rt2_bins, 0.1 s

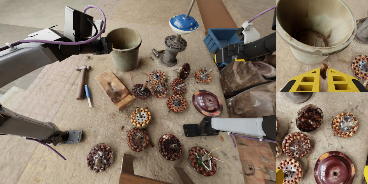R 277 -445 315, 46 -1 -89, 1 -100 1, 93. L 401 112 291, 72 -39 -57, -30 -92 26, 4. Camera -33 -5 617, 45 -5 -89, -5 -100 3

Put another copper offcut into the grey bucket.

0 128 128 128 128 128 128 0 138 123 129 131 124 126 255
